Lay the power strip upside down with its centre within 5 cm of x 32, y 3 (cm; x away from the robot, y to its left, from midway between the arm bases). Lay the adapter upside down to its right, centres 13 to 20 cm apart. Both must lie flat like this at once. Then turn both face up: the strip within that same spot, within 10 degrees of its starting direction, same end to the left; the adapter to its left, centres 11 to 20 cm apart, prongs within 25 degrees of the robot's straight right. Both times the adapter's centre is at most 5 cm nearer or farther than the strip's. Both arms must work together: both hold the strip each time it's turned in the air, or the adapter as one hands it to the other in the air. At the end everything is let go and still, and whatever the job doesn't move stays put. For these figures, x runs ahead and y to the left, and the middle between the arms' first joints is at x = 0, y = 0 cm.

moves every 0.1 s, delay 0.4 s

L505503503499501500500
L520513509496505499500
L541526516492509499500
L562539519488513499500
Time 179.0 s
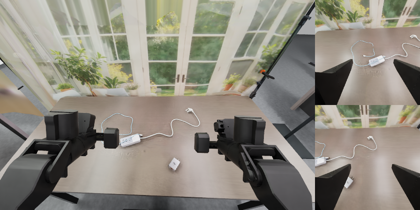C544 R555607317502566575600500498085 L446603320503561579600500497086

L580550516486516500500
L591560506484517502500
L596567493484518505500
L593569480485518507500
L585566470487517507500
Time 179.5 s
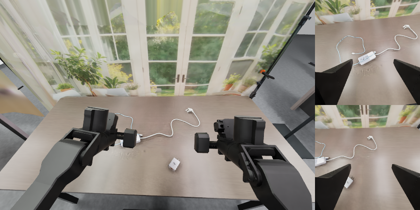C544 R555608317502566575600500498085 L469619327516573566598498480086

L571557466490514507500
L551545469493510506500
L530527480496506504500
L512510493
L503500500
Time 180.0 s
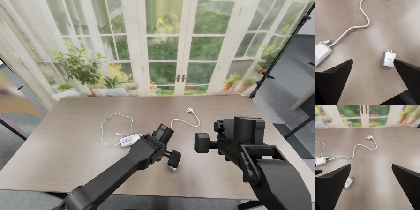C544 R555608317502566575600500498085 L513652316522589539588499452086

L500498501
hold
hold
hold
hold
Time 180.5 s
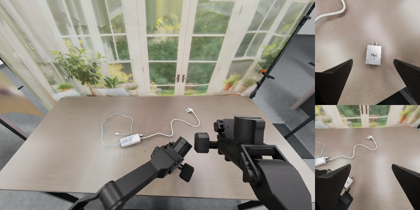C544 R555608317502566575600500498085 L520660311521591535585501447086

L502501501500501499478
L503504503500501499478
L505508505500503500491
L506510506500504500510
L506510505500504500500
L505507505
L505508504500502500500
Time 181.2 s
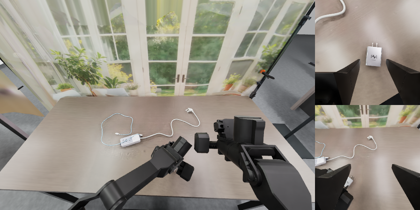C544 R555608317502566575600500498085 L521660312522591535584501446060

L504507504500503500500
L504506504
L503506503
L503506503
L502506502
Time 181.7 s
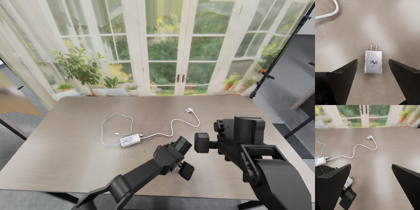C544 R555608317502566575600500498085 L523665314523591534582501442065

L502505502
L502505502
L502504502
L501504502
L501504503
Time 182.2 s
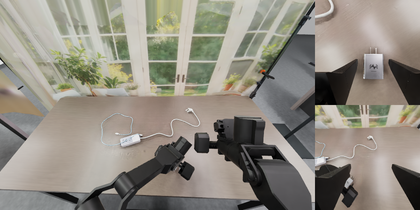C544 R555608317502566575600500498085 L524668315524591533580501441065

L502505501
L502504501
L501504502
L501503502
L501503501
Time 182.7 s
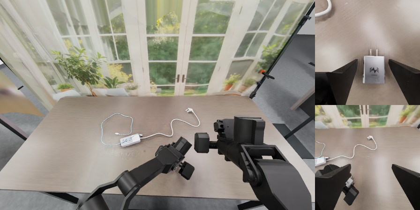C544 R555608317502566575600500498085 L525670316524591533580501441065

L501504501
L501504501
L501502501
hold
hold
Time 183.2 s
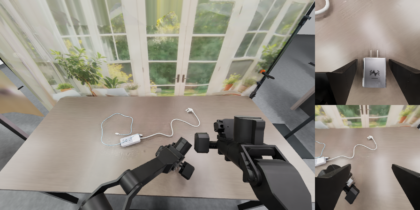C544 R555608317502566575600500498085 L525672317524591533581501441065

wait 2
R498502498501501502500 L501500500500501500461
R496504497501502505500 L500500500500501500461
R494507495502503509500 L500500499500501500475
R492508493503504511500 L500501499500500500488
R490509492503504512500 L500500500500500500488
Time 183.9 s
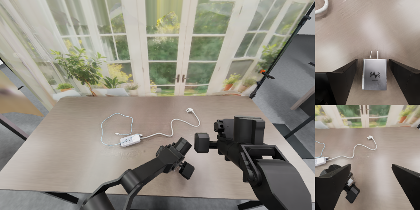C544 R555608317502566575600500498085 L526673317524591533581501441057

R491508492503504512500 L500499500500500500488
R491508492504504513500 L500497501
R491508492503504513500 L499492499500498498490
R491509493503504512500 L499488498500496495490
R491508492502504512500 L498487496500492491490
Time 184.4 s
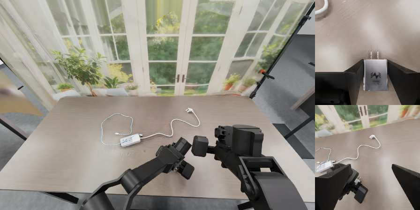C544 R552611314497563578598516491085 L526673317524591533580501440038

R491509492502503513500 L496489495499489488490
R491508493502503513500 L496489494498488485490
R491509493502503513500 L496490494498487484490
R491509492502503513500 L496489493498487484490
R491509492501502513500 L495490493498487484490
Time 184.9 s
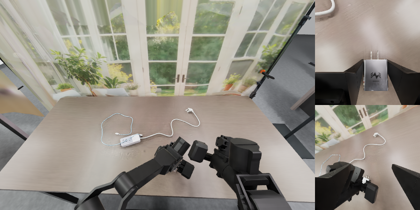C544 R547616310490557581592537485085 L525668316529589535584494446038

R490508492501502513500 L495490492497488483490
R491508493501502513500 L495489493497489482490
R491509492501502513500 L496488493496489482490
R491509493501502513500 L495489493496489483490
R490509492500501513500 L495489493495489482490
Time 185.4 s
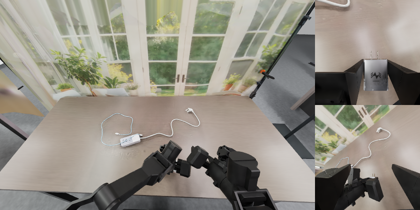C544 R542621305481551584579559482085 L523663313545579542589466469038

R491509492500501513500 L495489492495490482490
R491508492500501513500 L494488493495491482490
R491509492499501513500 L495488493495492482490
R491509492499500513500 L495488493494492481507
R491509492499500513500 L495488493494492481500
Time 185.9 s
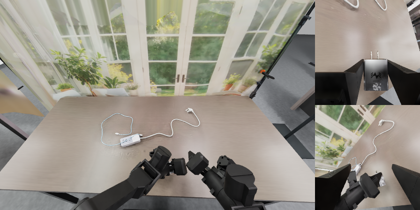C544 R538625302475546585565573480085 L521658310557568546580441487038

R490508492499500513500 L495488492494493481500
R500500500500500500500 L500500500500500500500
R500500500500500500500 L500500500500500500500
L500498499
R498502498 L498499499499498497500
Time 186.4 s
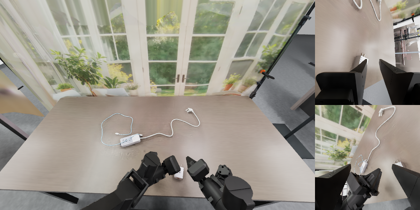C544 R533629298466540585545587478085 L518651306570550551555416506025

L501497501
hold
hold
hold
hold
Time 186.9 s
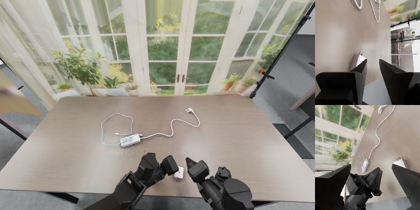C544 R533629298466540585544587477085 L518651305570550551554416506025

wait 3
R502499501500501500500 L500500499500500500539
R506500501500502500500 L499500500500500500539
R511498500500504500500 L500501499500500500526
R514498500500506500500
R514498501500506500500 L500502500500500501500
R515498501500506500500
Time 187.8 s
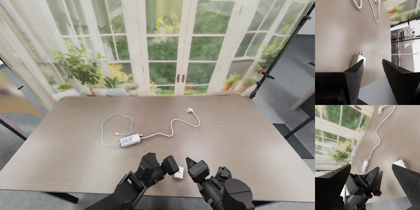C544 R534629298467539586544587477085 L518651305570549551555416506060

R516497501500506500500
R516497501500506500500 L501499500500501501500
R515498501500506500500
R514498500500506500500 L504503499500502508500
R515498500500506500500 L507506499500502515500
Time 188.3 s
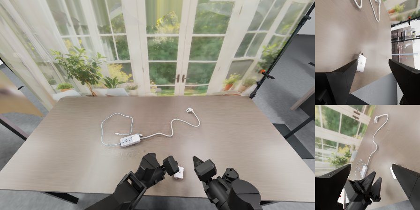C544 R542628298476540589542587473085 L518651305570550551555417506065

R515498501500506500500 L509506500501504519500
R515497501500506500500 L508508499500505521500
R515498501500506500500 L508507499501505521500
R515499501500506500500 L508507497501506520500
R509500500499504500500 L505504499501504512500
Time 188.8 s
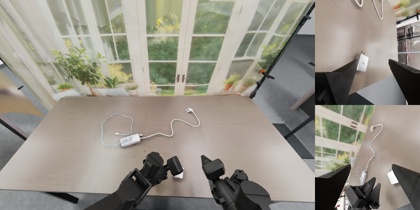C544 R549627298485539591539587469085 L521653305562561549569427504065

R508498500500503500500 L504503500500503511500
R511498501500504500500 L504504499500504513500
R510499501500504501500 L505502499501505512500
R509499500500504500500 L504503500501505511500
R509498500500504500500 L503504500501505511500
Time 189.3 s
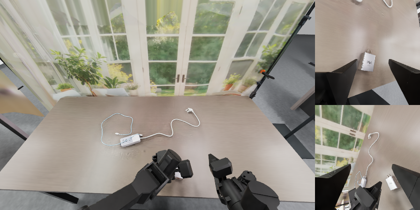C544 R555626299492539592536587466085 L524656305547576545586449497065

R509499501500503500500 L503503499501505511500
R507499501500503500500 L503503499500503509500
R506499500 L503502499500503508500
R505499500500502501500 L502502499500504508500
R507500500500503501500 L502501500501504508500
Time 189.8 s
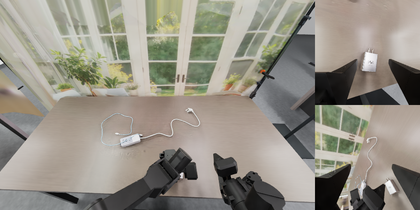C544 R560625299498539592534587464085 L526658304534584542594468488065

R505500501 L502501500501503507500
R505499501500502500500 L502502499500503506500
R504499500 L502501499500503505500
R504500500499502500500 L502501499500503506500
R504499500 L502500500501503506500
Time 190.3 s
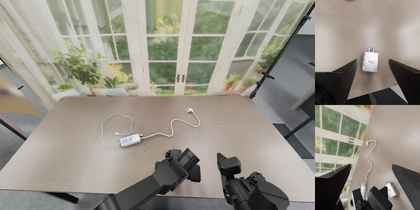C544 R562625299501539592532587462085 L527660304525588541597480483065

R505499500500502500500 L502501499500503506500
R505499501 L502501499500503506500
R505500501500502500500 L501502499500503506500
R504500500 L501501500500503504500
R504500500 L501501499500503505500
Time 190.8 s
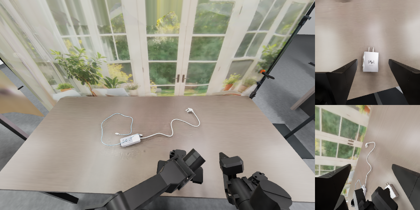C544 R564625299504540592531587461085 L528660304519589541597489479065

R505499500500502500500 L501501500500503506500
R503500500 L501500500500502504500
hold
hold
hold
